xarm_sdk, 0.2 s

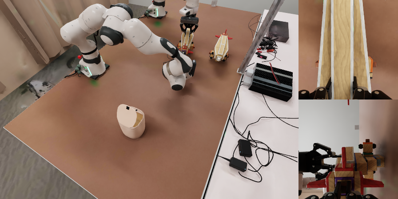R 559 -161 116, -26 97 -1, 0 -1 -100, 13. L 506 33 147, 0 -1 -100, -96 -27 0, 32. Camera 861 -1146 848, -33 52 -78, 87 50 -3
right.set_servo_cartesian([559.2, -161.0, 116.2, -90.5, 0.0, 14.9])
right.set_gripper_position(125)
left.set_servo_cartesian([506.4, 32.6, 146.7, -179.9, -0.6, -74.4])
left.set_gripper_position(309)

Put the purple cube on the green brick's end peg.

right.set_servo_cartesian([560.3, -155.8, 113.3, -90.8, -0.4, 15.4])
right.set_gripper_position(2)
left.set_servo_cartesian([506.5, 32.5, 146.6, -179.9, -0.5, -74.4])
left.set_gripper_position(1)
